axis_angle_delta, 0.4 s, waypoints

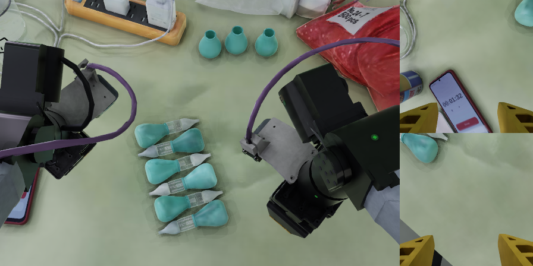R 241 -130 150, 12 9 -99, 73 -68 3, 51. L 352 194 138, 44 5 -90, -64 -68 -35, 48. Camera 58 10 801, 39 -2 -92, -4 -100 0

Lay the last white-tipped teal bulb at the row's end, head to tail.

right position: 0.1 0.0 1.2; rotation: 0.86 -0.34 -0.39 4.7; gripper: 5.1
left position: 0.0 0.0 0.0; rotation: 0.34 0.41 0.85 0.1; gripper: 4.8
